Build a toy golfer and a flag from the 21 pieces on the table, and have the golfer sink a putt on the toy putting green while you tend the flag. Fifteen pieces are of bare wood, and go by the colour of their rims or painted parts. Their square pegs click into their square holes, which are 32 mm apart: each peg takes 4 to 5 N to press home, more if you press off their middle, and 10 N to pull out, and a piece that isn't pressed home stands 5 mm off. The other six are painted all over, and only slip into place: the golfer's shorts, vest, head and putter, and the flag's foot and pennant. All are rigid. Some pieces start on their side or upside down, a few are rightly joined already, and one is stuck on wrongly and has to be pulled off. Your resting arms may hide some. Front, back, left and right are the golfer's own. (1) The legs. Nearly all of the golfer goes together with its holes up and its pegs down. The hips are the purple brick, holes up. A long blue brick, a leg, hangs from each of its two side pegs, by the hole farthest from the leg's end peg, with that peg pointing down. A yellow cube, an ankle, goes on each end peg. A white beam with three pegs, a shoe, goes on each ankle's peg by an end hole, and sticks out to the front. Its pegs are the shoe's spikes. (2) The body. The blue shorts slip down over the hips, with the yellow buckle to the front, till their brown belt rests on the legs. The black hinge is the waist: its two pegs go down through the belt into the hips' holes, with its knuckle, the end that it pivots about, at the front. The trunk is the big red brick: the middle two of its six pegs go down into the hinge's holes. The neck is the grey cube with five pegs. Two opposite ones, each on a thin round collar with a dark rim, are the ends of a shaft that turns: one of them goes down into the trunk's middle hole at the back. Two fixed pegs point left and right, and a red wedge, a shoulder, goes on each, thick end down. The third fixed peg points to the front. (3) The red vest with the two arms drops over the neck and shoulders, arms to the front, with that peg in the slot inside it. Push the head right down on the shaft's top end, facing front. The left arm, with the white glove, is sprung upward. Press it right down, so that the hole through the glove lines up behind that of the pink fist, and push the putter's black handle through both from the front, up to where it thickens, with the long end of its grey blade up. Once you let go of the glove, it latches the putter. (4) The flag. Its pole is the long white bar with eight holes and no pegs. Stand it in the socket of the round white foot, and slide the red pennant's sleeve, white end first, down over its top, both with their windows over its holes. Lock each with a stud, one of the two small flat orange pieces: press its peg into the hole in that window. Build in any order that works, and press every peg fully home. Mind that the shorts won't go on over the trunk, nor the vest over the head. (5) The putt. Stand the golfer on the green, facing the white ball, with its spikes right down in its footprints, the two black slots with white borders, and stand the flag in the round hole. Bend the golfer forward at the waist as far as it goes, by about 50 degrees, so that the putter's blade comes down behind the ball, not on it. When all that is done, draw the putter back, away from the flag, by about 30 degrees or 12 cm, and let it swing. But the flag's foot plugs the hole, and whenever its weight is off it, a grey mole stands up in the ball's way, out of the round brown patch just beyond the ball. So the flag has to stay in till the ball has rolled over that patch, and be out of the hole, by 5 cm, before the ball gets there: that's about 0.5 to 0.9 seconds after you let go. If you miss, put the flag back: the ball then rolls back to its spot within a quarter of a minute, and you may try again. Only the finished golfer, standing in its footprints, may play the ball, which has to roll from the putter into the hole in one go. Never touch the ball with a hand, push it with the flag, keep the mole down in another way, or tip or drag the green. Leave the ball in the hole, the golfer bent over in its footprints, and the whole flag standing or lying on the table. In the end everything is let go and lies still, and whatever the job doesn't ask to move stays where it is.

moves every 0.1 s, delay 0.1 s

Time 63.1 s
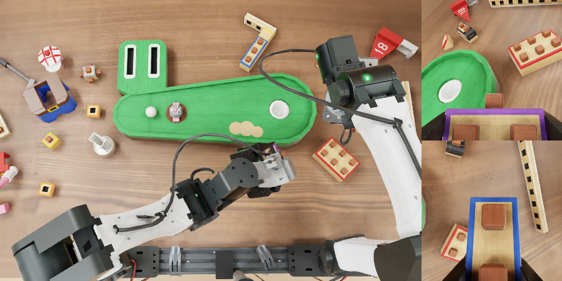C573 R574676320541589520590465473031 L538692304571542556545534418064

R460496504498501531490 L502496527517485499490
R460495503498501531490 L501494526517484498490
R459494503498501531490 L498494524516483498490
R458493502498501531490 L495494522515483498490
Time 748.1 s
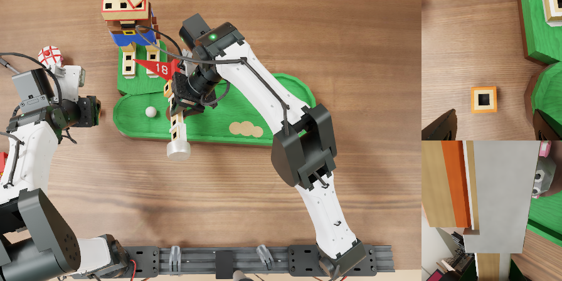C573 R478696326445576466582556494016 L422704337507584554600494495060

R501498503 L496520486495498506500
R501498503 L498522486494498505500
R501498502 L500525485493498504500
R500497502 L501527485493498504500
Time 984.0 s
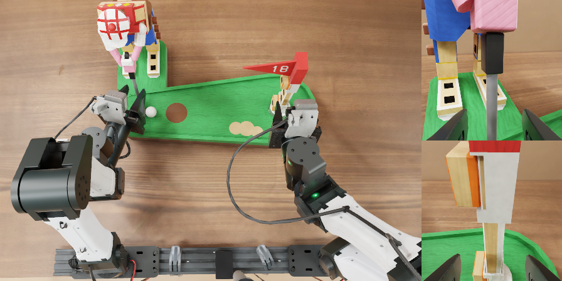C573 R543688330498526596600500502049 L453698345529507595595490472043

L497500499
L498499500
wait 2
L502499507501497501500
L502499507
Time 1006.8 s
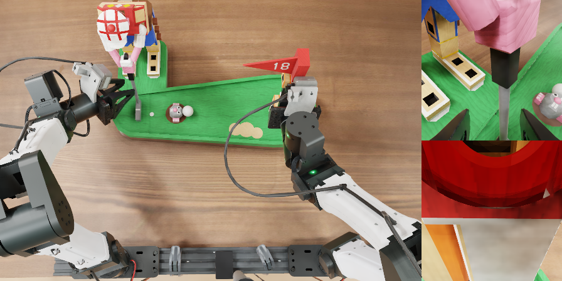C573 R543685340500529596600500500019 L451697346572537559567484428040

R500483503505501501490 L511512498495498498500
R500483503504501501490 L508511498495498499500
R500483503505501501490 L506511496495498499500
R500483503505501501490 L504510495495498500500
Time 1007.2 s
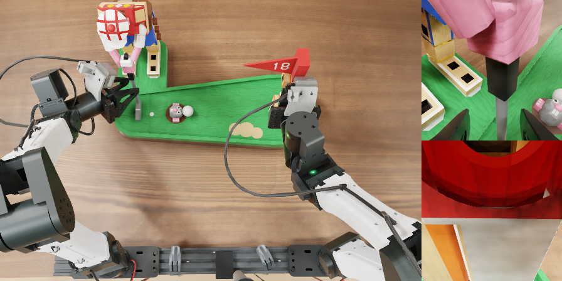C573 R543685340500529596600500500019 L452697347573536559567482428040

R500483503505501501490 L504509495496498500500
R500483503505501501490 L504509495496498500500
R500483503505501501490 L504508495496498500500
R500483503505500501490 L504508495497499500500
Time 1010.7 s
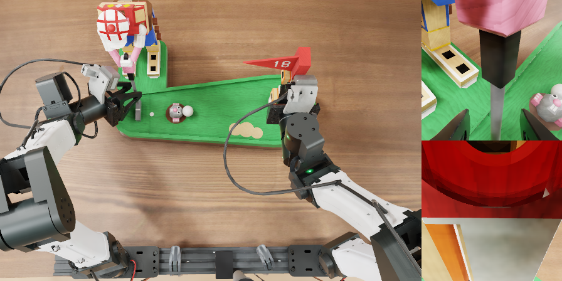C573 R542683343499521598600503500019 L453700346572539558568479430040

R502514499 L500497501
R502515498498500498490 L500497501
R502515499 L500497501
R502515499 L500497500
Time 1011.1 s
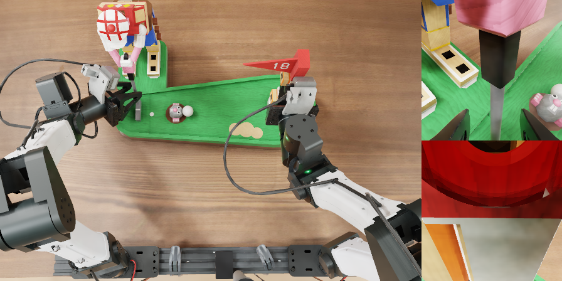C573 R542685343499520598600503500019 L454700346572539558568479430040

R502518498497500498490 L499498501
R502520498496500498490 L499498501
R502520497496500498490 L499499500
R500500500500500500490
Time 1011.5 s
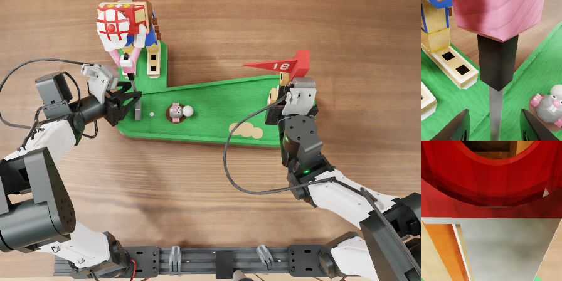C573 R542685343499518598600504500019 L454700346572539558568479430040

hold
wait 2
R500487500503500501490
R500474500506500503490
R501475499505500502490
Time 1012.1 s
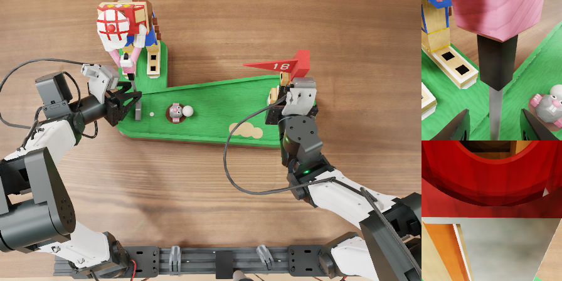C573 R542684343499518598600504500019 L454700346572539558568479430040

R501478498503500502490
R502485497500500500490
R502488497500500500490
R500485500
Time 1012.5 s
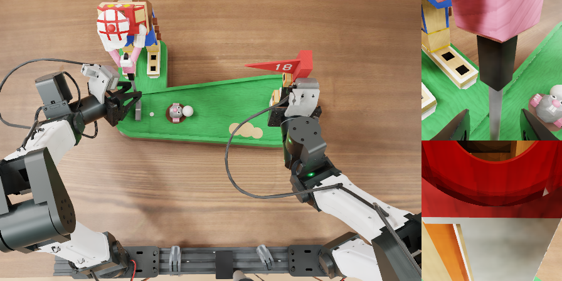C573 R543683341499521598600502500019 L454700346572539558568479430040

R499485502503500502490
R499487503503500502490
R499487504504500502490
R498486504504500502490
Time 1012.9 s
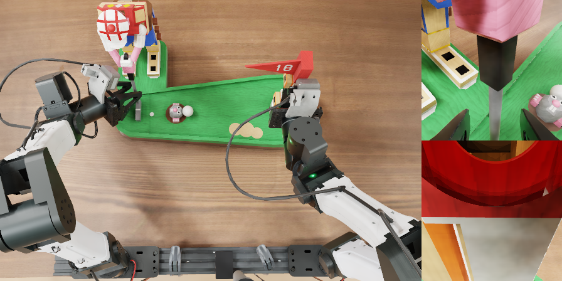C573 R543682340499522598600502500019 L454700346572539558568479430040

R498486504504500502490
R498486504504500502490
R498486504504500502490
R498486504504500502490
R498486504504500502490
R498486504504500502490
R498486504504500502490
R499489503503500502490
R500493501
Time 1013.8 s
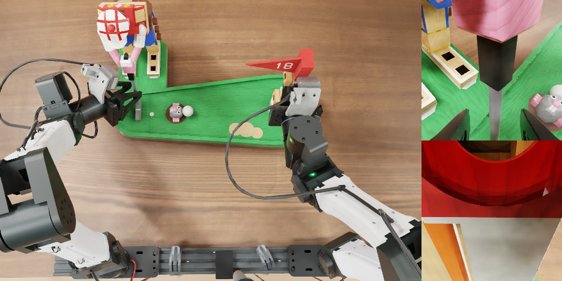C573 R543680341499519598600503500019 L454700346572539558568479430040

R500496500
R500498500
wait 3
R500502500500500500490
R500505501499500499490
R500508501498500499490
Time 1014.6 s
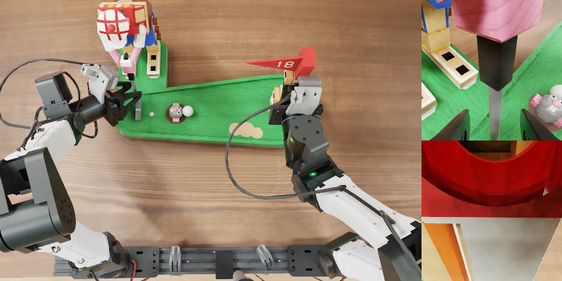C573 R543679341499518598600504500019 L454700346572539558568479430040

R500512501496500498490
R499514501496500498490
R499517501495500498490
R499520501494500497490
R499520501494500497490
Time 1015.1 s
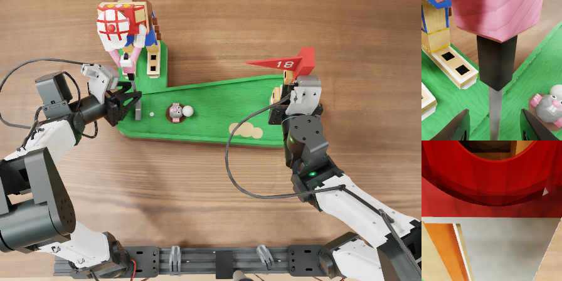C573 R543680341499519598600503500019 L454700346572539558568479430040

R500521501494500497490
R500522501494500497490
R500521501494500497490
R500521501494500497490
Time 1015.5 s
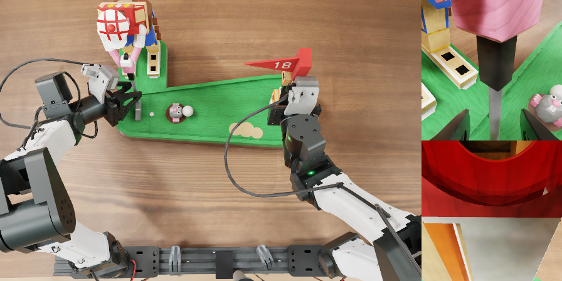C573 R543683342500522598600502500019 L454700346572539558568479430040

R500521500494500497490
R500520500494500497490
R500520500494500497490
R500521500494500497490
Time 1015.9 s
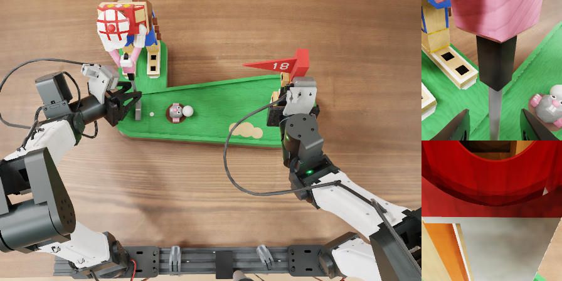C573 R542685342500524597600501500019 L454700346572539558568479430040

R500523500494500497490
R500525499493500496490
R501528498492500496490
R500500500500500500490
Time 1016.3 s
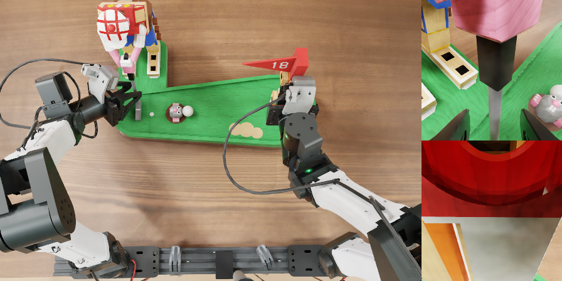C573 R542685343500523597600501500019 L454700346572539558568479430040

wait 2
R500502500
R500502500
R501503498498500499490
R502504497
R502506496497500498490
R502509495496500498490
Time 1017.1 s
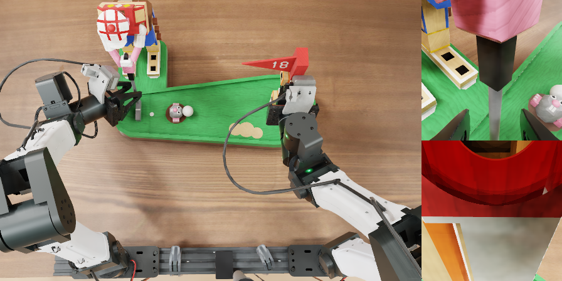C573 R542685342500524597600501500019 L454700346572539558568479430040

R502510496495500498490
R502512496495500498490
R502515497495500498490
R501518497495500497490
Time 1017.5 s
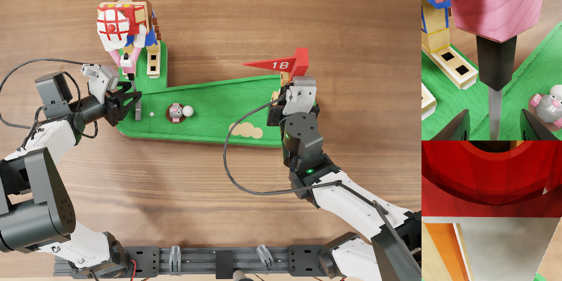C573 R542685342500525597600500500019 L454700346572539558568479430040

R501521497494500497490
R502522497493500497490
R501525497493500496490
R501528497492500496490
R501530497491500496490
R502529497492500496490
R502529496492500496490
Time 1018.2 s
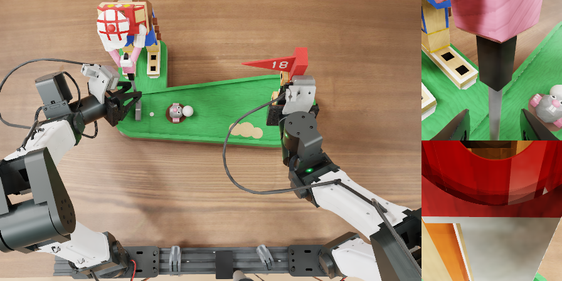C573 R542685342500525597600500500019 L454700346572539558568479430040

R502529495492500496490
R502529495491500496490
R502529495491500496490
R502529495492500496490
R502529495492500496490
R502529495491500496490
R502529495491500496490
R502529495492500496490
R502529495492500496490
R502529495491500496490
R502529495491500496490
R502529495491500496490
R502529495491500496490
R502529495491500496490
R502529495492500496490
R502529495491500496490
R503519494494500497490
R504509492497500499490
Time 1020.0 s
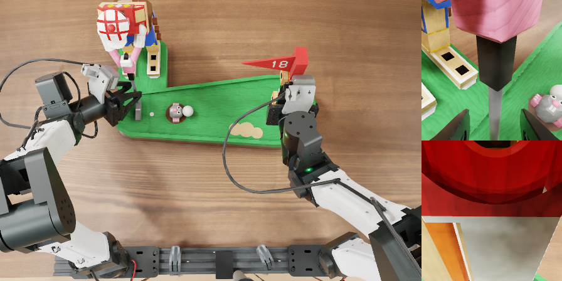C573 R542685343500525597600500500019 L454700346572539558568479430040

R505512490496500498490
R506516489495500498490
R505517489496500498490
R505518490495500498490
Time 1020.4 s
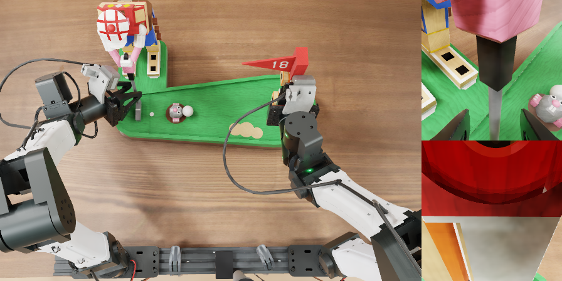C573 R542685342500525597600500500019 L454700346572539558568479430040

R505522491494500497490
R504524491494500497490
R504526491493500496490
R504528492493500496490
R503529494492500496490
R503531494492500496490
R503531494492500496490
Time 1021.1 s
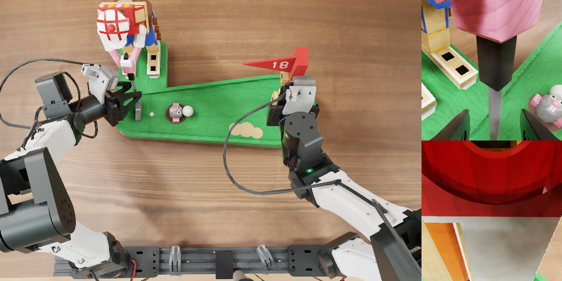C573 R542685342500525597600500500019 L454700346572539558568479430040

R503531494491500495490
R503531493491500495490
R503531493491500495490
R503531493491500495490
R503531493491500495490
R503531493491500495490
R504531493491500495490
R504531493491500495490
R503509495497500498490
R502487497503500501490
R502489496502500501490
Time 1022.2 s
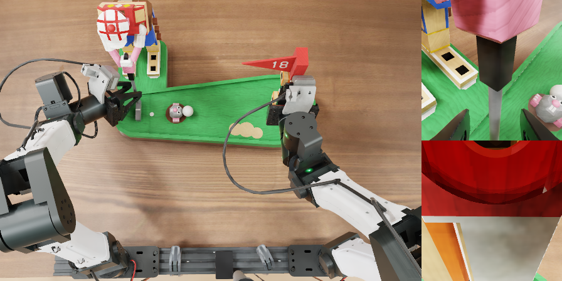C573 R542685342500525597600501500019 L454700346572539558568479430040

R503492495500500500490
R502496496
R501495498
R501494499
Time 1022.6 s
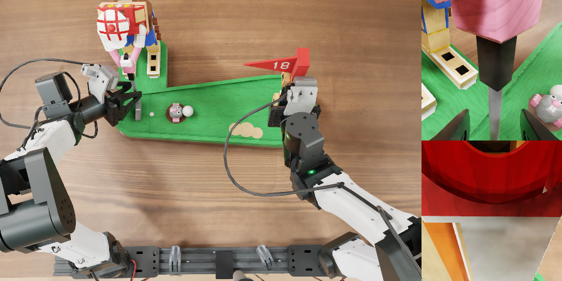C573 R543684341500526597600500500019 L454700346572539558568479430040

R501494499
R500494499
R501494499
R501494499
R501494499
R501494499
R501494499
R500496499
hold
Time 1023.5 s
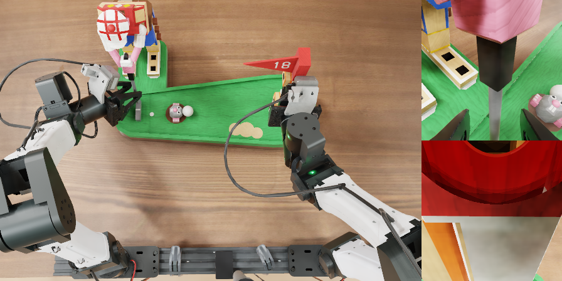C573 R543683341500525597600501500019 L454700346572539558568479430040

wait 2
R500507500498500499490
R500513501497500498490
R500517501496500498490
R499522501494500497490
R499522501495500497490
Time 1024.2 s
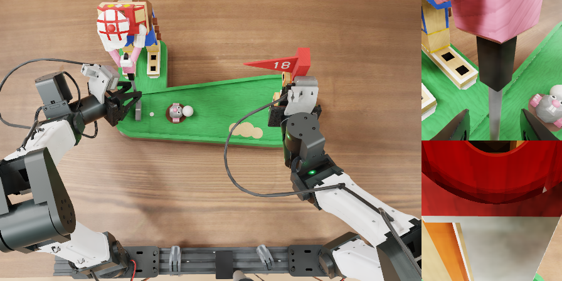C573 R543685341500526596600500500019 L454700346572539558568479430040

R499520501495500498490
R500519501496500498490
R499520501496500498490
R499520501496500498490
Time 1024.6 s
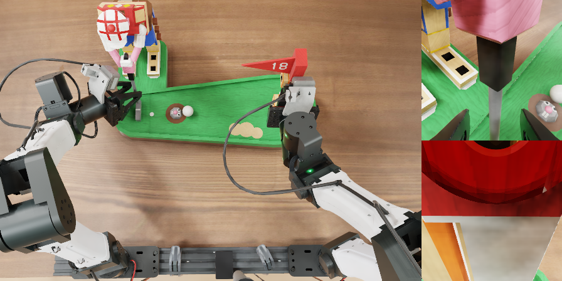C573 R543687342501528596600499500019 L454700346572539558568479430040

R500521500495500498490
R500520500495500498490
R500520499495500498490
R501518499496500498490
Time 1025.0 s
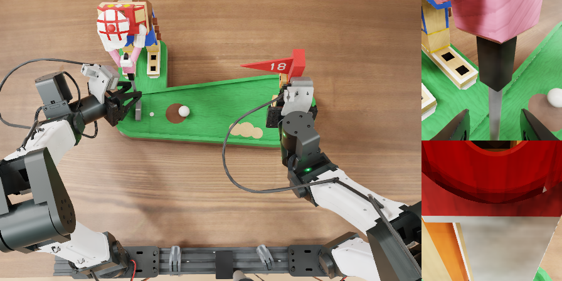C573 R542689342501529596600499500019 L454700346572539558568479430040

R501518499496500498490
R501518499496500498490
R501518498495500498490
R501518498495500498490
